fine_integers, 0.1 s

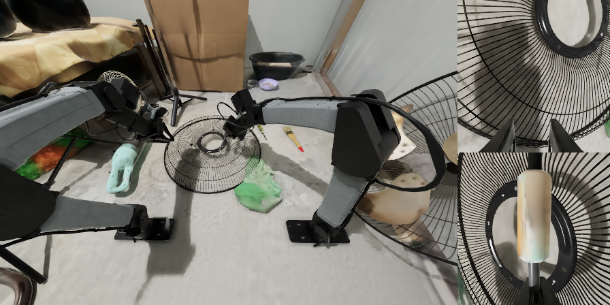R 377 20 126, 35 54 -77, -22 -74 -63, 5. L 288 248 183, 28 -40 -87, -6 -91 40, 25. Camera -69 -3 548, 62 2 -78, 1 -100 -1
37713,2004,12589,-24350,4380,-3492,487,28824,24804,18303,26948,-53,4000,2523

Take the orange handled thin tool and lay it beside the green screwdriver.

39270,-750,13016,-24987,3430,-3130,0,30805,27178,17094,27593,1427,5178,2624
